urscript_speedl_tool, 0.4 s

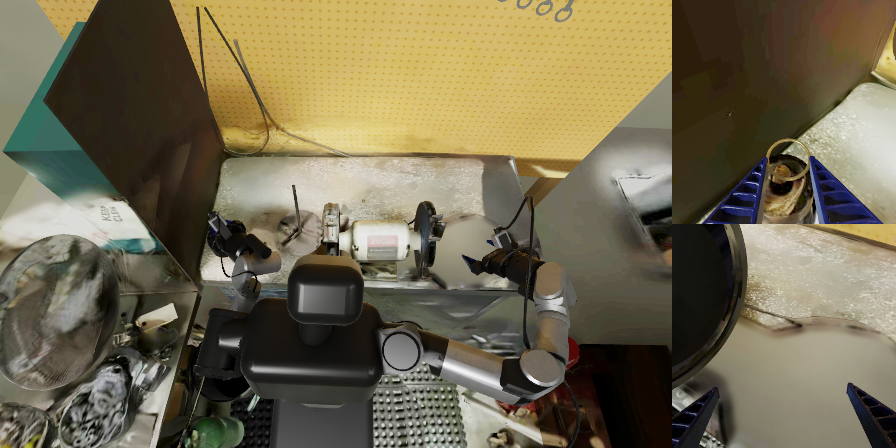R 477 1081 477, -40 62 68, 86 1 50, 103. L -385 1104 571, -64 35 68, 72 -3 69, 35. Camera 1256, 2 89 46, 100 -2 0

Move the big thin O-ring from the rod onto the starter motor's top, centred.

speedl(in_tool([0.000, 0.000, 0.000, 0.00, 0.00, 0.00]), a=5) # right
rq_move(0) # right
speedl(in_tool([-0.044, -0.017, 0.010, -0.01, -0.19, -0.02]), a=5) # left
rq_move(185) # left
